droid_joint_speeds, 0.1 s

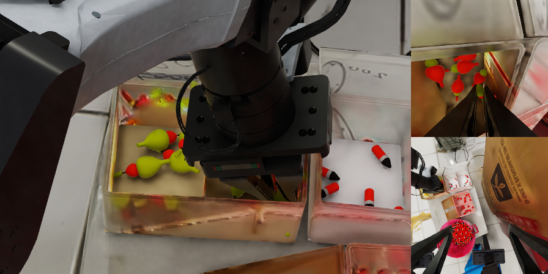R joints 15 78 98 -84 8 13, 279 -181 306, 45 -2 -89, -1 -100 1, 98. L joints -18 136 111 -57 15 -31, 451 36 28, 5 -30 -95, 20 -93 30, 14. Camera 0 -3 703, 57 13 -81, 30 -95 6

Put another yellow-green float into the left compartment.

[0.00, 0.00, 0.00, 0.00, 0.00, 0.00, 0.00, 0.00, 0.01, 0.02, -0.02, 0.01, 0.00, 0.90]
